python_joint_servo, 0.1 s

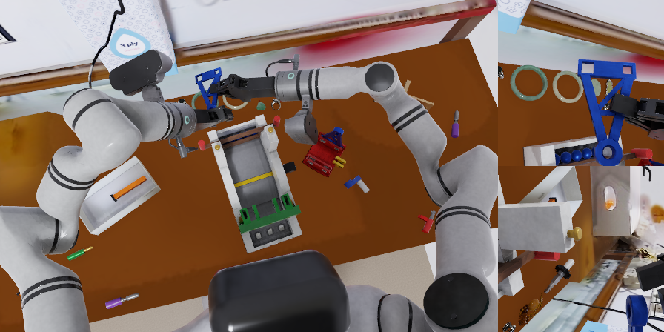R joints 43 93 -103 -62 112 54 -167, 476 -6 245, 32 87 -37, 5 37 93, 6. L joints -67 -94 92 88 115 97 -241, 403 3 264, 26 -45 -86, -3 -89 45, 34. Camera 118 7 975, 25 -6 -97, -22 -97 0
right.servo_j([0.755, 1.617, -1.792, -1.086, 1.958, 0.950, -2.916])
right.gripper.move(0.006)
left.servo_j([-1.165, -1.648, 1.609, 1.536, 2.014, 1.688, -4.209])
left.gripper.move(0.034)

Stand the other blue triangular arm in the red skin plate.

right.servo_j([0.667, 1.553, -1.782, -1.207, 1.976, 0.945, -2.721])
right.gripper.move(0.000)
left.servo_j([-1.137, -1.692, 1.607, 1.598, 2.029, 1.680, -4.319])
left.gripper.move(0.035)
